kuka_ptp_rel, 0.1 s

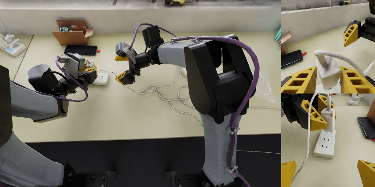R joints 20 131 88 -13 -64 -53, 417 96 69, -7 93 -37, 100 7 0, 92. L joints 15 107 31 59 46 15, 410 199 87, 83 -52 -21, -54 -84 -3, 30. Camera 56 4 552, 45 0 -89, 0 -100 0

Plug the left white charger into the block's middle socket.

R: GRIP(92.6)
L: PTP_REL {A1 0.07, A2 -0.08, A3 -0.01, A4 0.00, A5 0.05, A6 0.04}
L: GRIP(0.0)
